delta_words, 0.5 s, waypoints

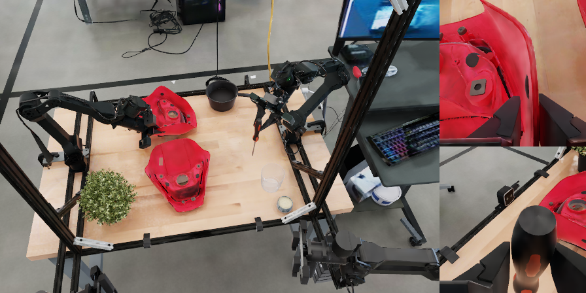R 136 885 789, -60 49 -64, -73 0 69, 23. L -255 1068 924, 65 70 28, 8 30 -95, 7. Camera 1172, 0 79 62, 100 0 0

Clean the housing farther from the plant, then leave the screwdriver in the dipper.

R right 43 up 8 near 37 tipaway 2 ccw 10 tipright 1 close 23 L close 7
